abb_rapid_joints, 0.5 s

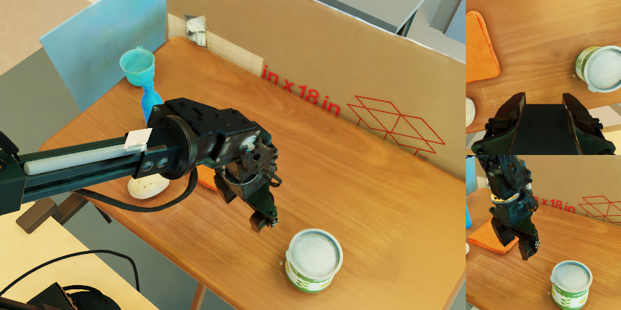R joints -12 -12 42 -1 53 0, 224 -47 92, 12 -4 -99, -20 -98 2, 43. Camera 16 -184 564, 45 34 -83, 60 -80 0
MoveAbsJ [-11.9,-12.5,42.5,-0.8,52.8,-0.3], vmax, fine, tool0;
g_MoveTo 43.4;

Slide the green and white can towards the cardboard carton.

MoveAbsJ [-37.2,-12.8,48.9,5.5,44.2,-24.1], vmax, fine, tool0;
g_MoveTo 38.4;
